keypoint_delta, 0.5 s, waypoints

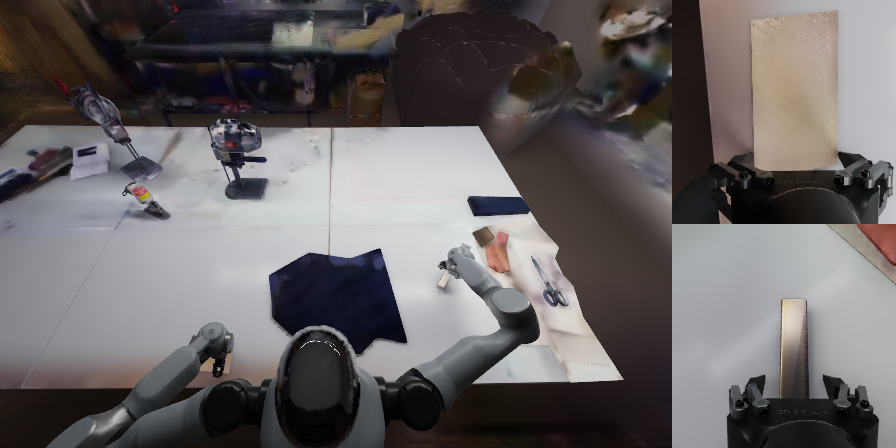R 556 1187 660, 22 93 30, 80 0 -60, 69. L -443 1205 272, -17 98 3, 11 -1 99, 102. Camera 1207, 0 77 63, 100 0 0

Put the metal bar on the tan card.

R500499501544500467457500532 L500499500498502480502499516
